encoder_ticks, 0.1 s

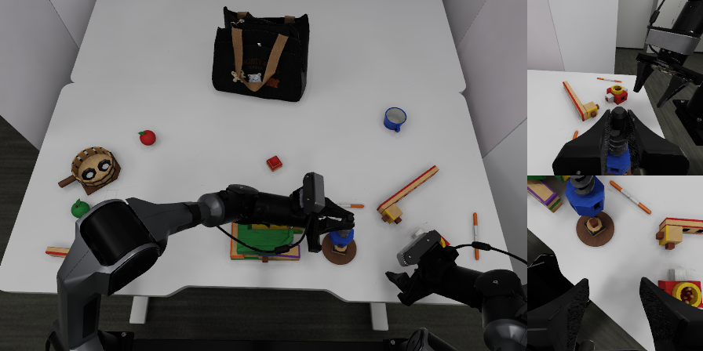R joints -36 57 -17 38 50 -99, 168 -289 104, 38 32 -87, 66 -75 1, 59. L joints -48 118 -69 66 -46 -43, 245 -170 156, -2 -96 -28, -100 1 5, 16. Camera -3 -9 848, 44 1 -90, 3 -100 0
1636,2692,1855,2485,2618,926,59,1497,3387,1262,2795,1529,1564,16

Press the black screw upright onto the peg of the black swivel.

1636,2692,1855,2485,2618,926,59,1489,3393,1249,2812,1504,1584,0
